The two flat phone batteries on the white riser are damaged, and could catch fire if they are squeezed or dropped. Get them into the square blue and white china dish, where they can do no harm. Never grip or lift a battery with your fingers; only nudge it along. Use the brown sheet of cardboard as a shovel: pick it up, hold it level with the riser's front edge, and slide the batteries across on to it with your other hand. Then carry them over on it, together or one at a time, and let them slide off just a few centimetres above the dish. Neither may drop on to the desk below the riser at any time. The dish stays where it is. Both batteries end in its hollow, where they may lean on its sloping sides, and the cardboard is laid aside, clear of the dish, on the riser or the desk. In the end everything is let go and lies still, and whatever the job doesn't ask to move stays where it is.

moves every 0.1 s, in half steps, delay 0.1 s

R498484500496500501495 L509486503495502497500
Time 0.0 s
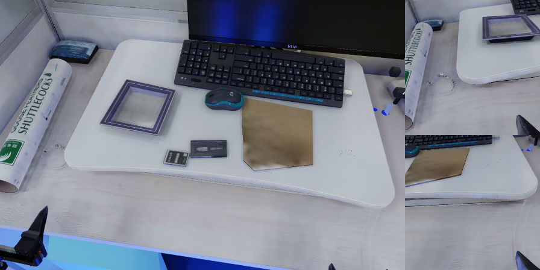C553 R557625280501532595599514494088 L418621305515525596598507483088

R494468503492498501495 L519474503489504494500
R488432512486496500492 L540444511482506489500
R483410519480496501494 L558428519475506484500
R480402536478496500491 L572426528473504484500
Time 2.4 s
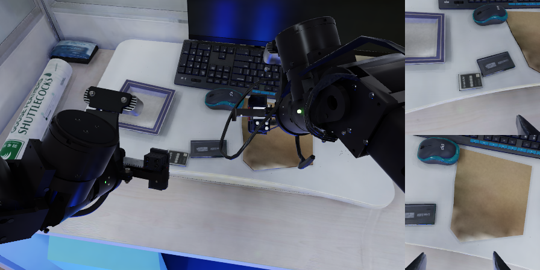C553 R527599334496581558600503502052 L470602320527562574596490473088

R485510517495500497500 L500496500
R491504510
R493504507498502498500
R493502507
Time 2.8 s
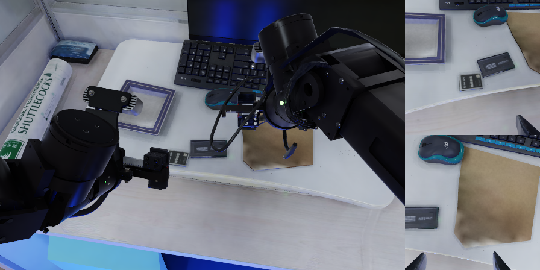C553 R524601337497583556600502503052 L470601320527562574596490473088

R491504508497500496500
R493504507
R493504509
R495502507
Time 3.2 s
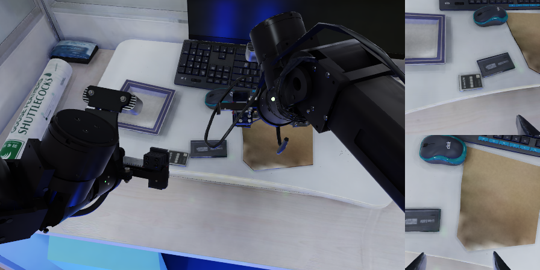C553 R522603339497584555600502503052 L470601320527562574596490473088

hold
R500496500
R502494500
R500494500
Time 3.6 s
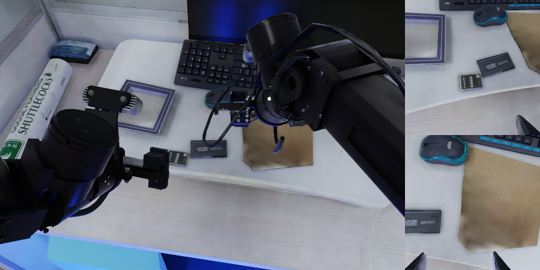C553 R522603340497584554600501503052 L470601320527562574596490473088

R500496498
hold
hold
hold
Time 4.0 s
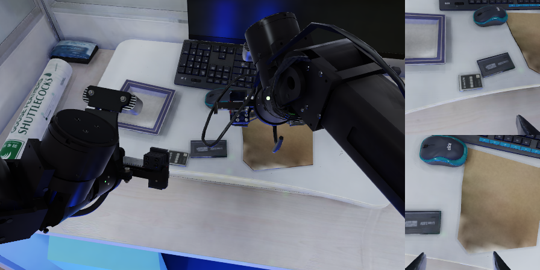C553 R522603340498584555600501503052 L470601320527562574596489473088

R505506515500502498500 L509500503501496496500
R510512533502504500500 L519502507500492490500
R517524554504508499500 L532504511502488486500
R524532567506512499500 L539508514503486481500
R522528569508512501500 L539506514503486481500
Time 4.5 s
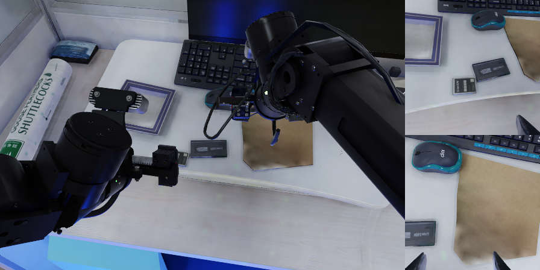C553 R524606346500583555600500499052 L474602320527560576596484478088

R522530569508510501500 L539506512503484479500
R524530569508510501500 L540506509503484479500
R528532568508512501500 L540506509502484477500
R531536566508512501500 L540508507502484477500
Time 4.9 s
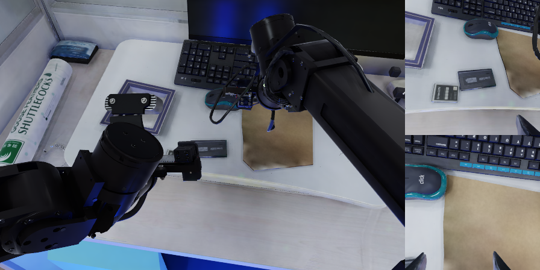C553 R528613358505581558600500492052 L481604322527555579595473487088

R533536565510512500500 L539508505504484477500
R533536563510512498500 L539510503502486477500
R535538561510512498500 L539510503502486477500
R536540559508510501500 L539510502502484475500
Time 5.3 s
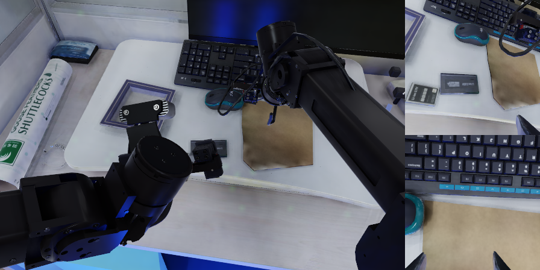C553 R534621369510579561599500485052 L489606323527550582592461494088

R540540556508510501500 L538510500502484475500
R541544552508512501500 L540512497504484473500
R541546550510512500500 L542516495503484471500
R531536539508508499500 L535514494502488477500
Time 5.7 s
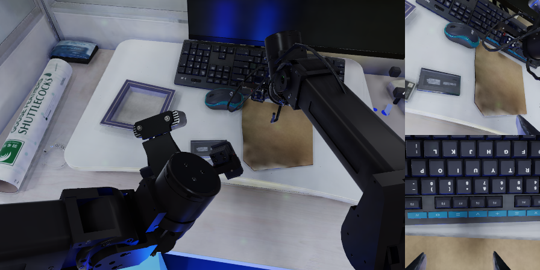C553 R541630378514577563598500478052 L497608322526545585585447502088

R519532527506504499500 L537514492502486473500
R511530518506502499500 L543518489503482467500
R506528511 L548526482502482463500
R505530505 L547528480502482461500
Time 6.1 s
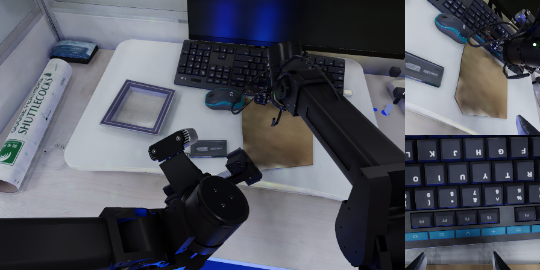C553 R545637382516575564597500475052 L504612319526540588574433508088

R503518493498500500500 L545526478503482459500
R499508482494500501500 L542526475503482459500
R494508465489498504500 L538528471501482459500
R492510453485496505500 L535530470501484459500
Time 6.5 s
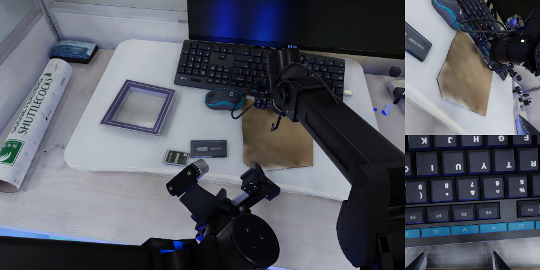C553 R545639381517575564597500475052 L513617314525532591555417514088

R487510449485494505500 L531534466501484457500
R487512449485494505500 L530536464501484457500
R485514450482494503500 L528536461501486457500
R485514448482494503500 L524536459499486458500
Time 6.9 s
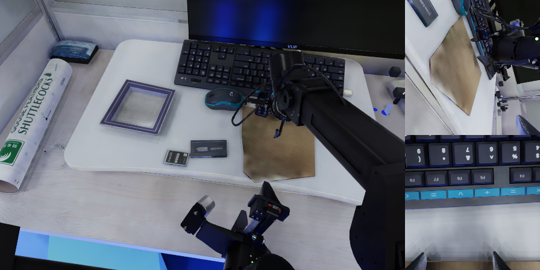C553 R544638373514579559597500476052 L520624308524525594530406517088

R487516445481494505500 L520536472500488462500
R487516445481494505500 L516534485500490465500
R487516445481494505500 L514530522500492478500
R487516445481494505500 L514524548500496488500
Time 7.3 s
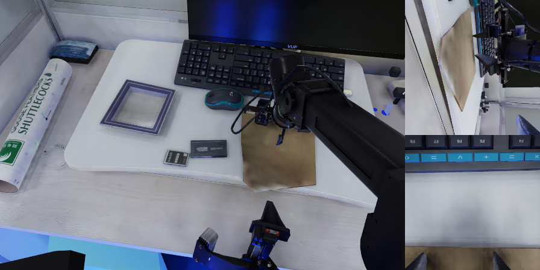C553 R542638365512584553598500478052 L524631303522520596508402518088

R488512453485494505500 L515516562
R490508463487494504500 L512512561
R490488477490496504500 L515508550
R490468490492496501500 L514506548
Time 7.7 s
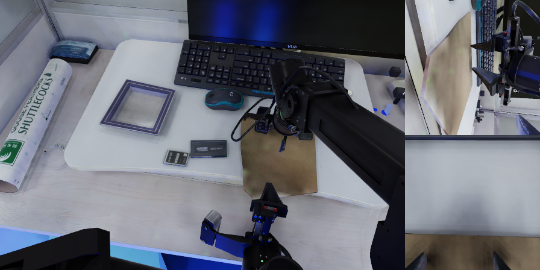C553 R541639359510587548598500480052 L526633314521519596502402519088

R479446483496492501500 L512506534
R467436475500490502500 L508508523
R469450471498490502500 L506510511499504506500
R464452468498488502500 L503510506499502506500
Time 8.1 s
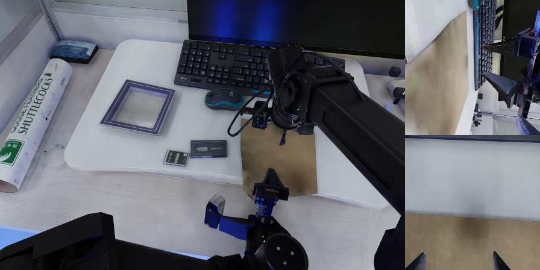C553 R537630356507588547599500484052 L528632320521518596501402518088

R464456457498486500500 L501510504
R459450452498486500500 L500510500
R459450450500484500500 L500510500
R462454446500486500500 L500508500
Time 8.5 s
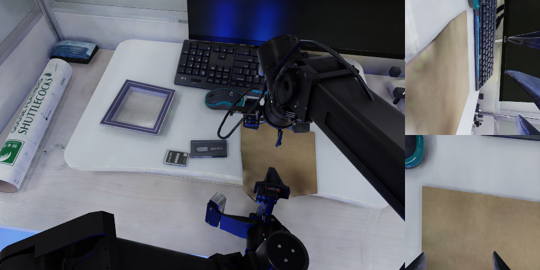C553 R530620349504588547600500491052 L528632321521519596502402519088

R464456445498486500500 L500508500
R469458448498486500500 L500506500
R475466451498488500500 L500504500
R481474459498490500500
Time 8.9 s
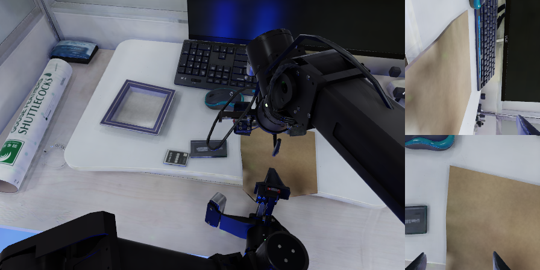C553 R524612339500588547600500499052 L528633321521519596503402519088

R482480467498490500500
R485484474498492500500
R491490481498494502500
R493492483500494502500
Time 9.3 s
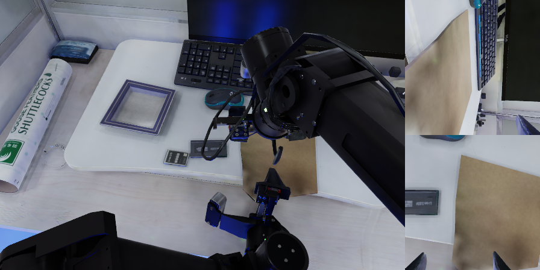C553 R521608334498588547600500503052 L528633321521519596504402519088

R493492485
R490490488
R490490488500494500500
R493492485
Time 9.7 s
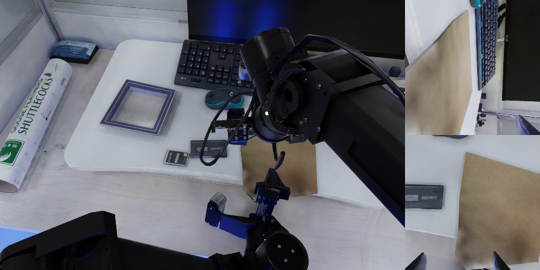C553 R520606331497588547600501505052 L528633321521519596504402519088

R493492485
R496496490
R499500494
hold
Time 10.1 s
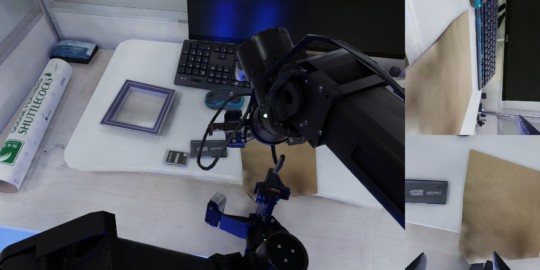C553 R519605329496588547600500507052 L528633321521519596504402519088

hold
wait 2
R498502502498492500500 L499502508500504500500
R496504503496486499500 L499502516
R491510508490472500500 L498500525502506500500
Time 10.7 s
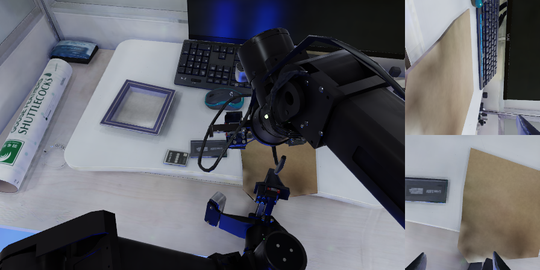C553 R519605329496589546600500509052 L528634321522520595505402519088

R490516510486464500500 L500498526502508498500
R487522508486458500506 L503498516502508498460
R487522506486454502506 L501498508500504498460
R485518507489452504507 L504494499500502498460
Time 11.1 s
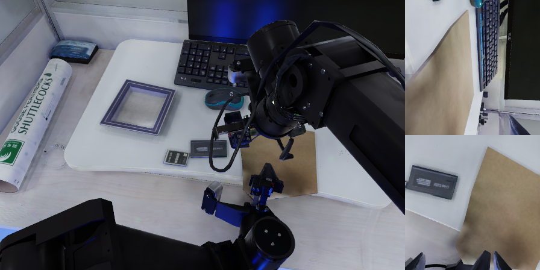C553 R518607331487591538596502529055 L527635326526520595506402519065

R487518506489454506500 L502490500500500498460
R489516504491454508505 L502488500502500498460
R489516504493454509500 L502484500502500498473
R489514504494452511506 L502480500501500496492
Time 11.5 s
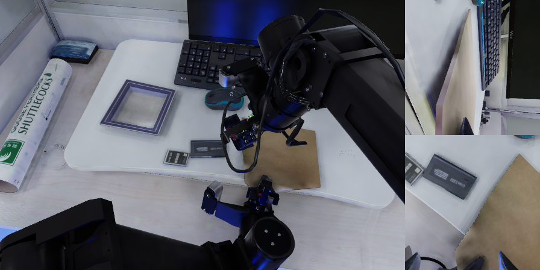C553 R517610333474593528584507554062 L528635326526520594506402519006

R487512504496454513505 L502482500
R489510504499454516506 L502486498
R489508504499454518500 L502486498
R490506504501456520505 L501482494
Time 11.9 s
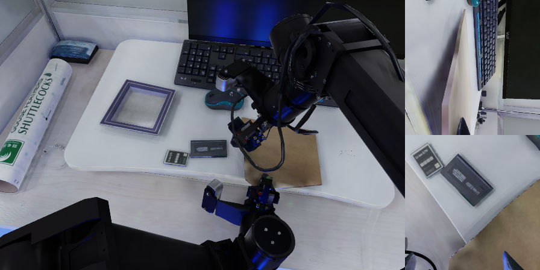C553 R515612335461590518566513574069 L528633326526519595505402519004

R492506501504456522500 L498480490
R490502502506458523506 L485476474
R490500504508458525500 L475472460500498498497
R492498503510462525506 L461478448502494498497
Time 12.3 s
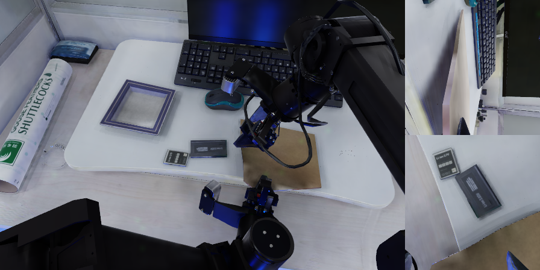C553 R515612337447584510543516589075 L526631323527520594507402519004

R494498503510466525500 L454482443501492496497
R494496501508474521500 L455486453503492493497
R494496501508476521500 L455484453503492491497
R494496501510476523500 L451486450503492491497
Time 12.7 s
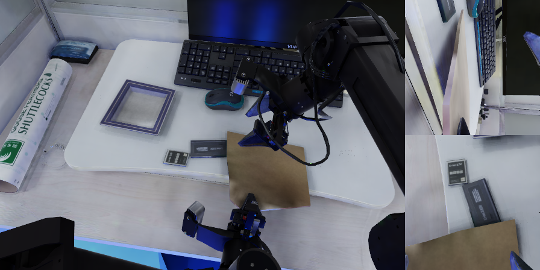C553 R515612339437577505525514596079 L518630312524520595508402519004

R496496503510480523500 L455486453501492492497
R493506505507486519500 L455488453501494492497
R485514507505488515500 L451488450501492494497
R481518507502490512500 L453490453503492493497
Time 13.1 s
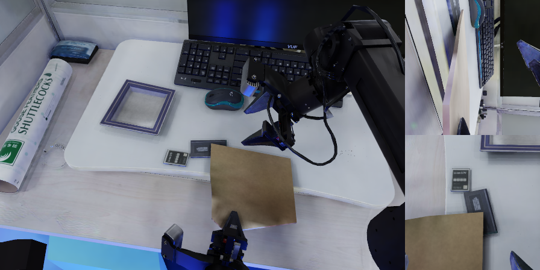C553 R516613340429571504514509599079 L509629303522520596507402519004

R477526510500494510500 L453492451503492493497
R473530511499496508500 L449492448501492494497
R473528511499498508500 L453490453501492494497
R477526508497500507500 L454500459503492495497
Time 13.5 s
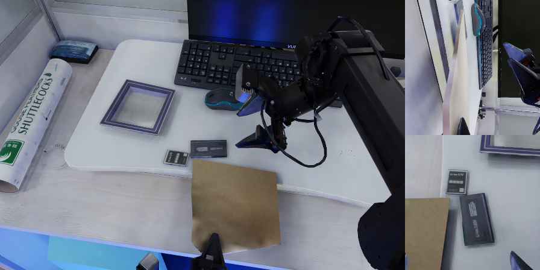C553 R513618342428569502510507599079 L501629293520518596505402518004

R481520505497500507500 L456510467503492495497
R484514503497500507500 L468506477503494495497
R488508500497500505500 L476510490505494495497
R491502497497500505500 L481516497507494495497
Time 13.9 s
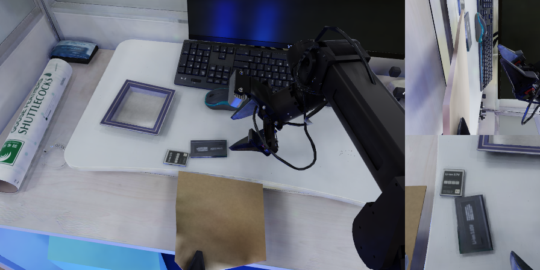C553 R511621343428569503510507599079 L495631287518517597504401517004

R493502497497500505500 L486516498506496497497
R495502497495500505500 L488510500506496497497
R495498497497500505500 L490510500506496497497
R495498497497498505500 L488512500506496499497
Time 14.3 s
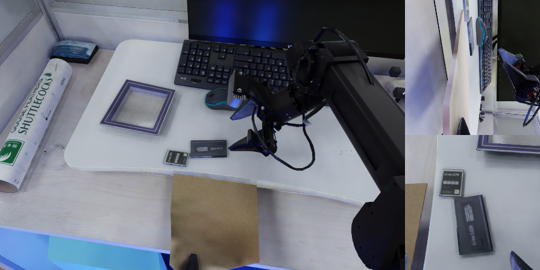C553 R510622344427569503510507599079 L492634287518514597503401514004

R495500497 L490508500504496497497
L492506499
L492508499504496499497
L490510500
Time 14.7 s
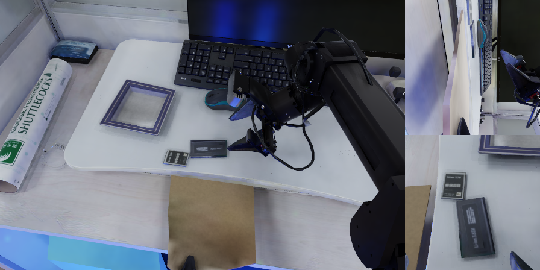C553 R510621343426567501510509599079 L491637287517513598502401512004

L490506500
L494500501
L496498501
L496498501
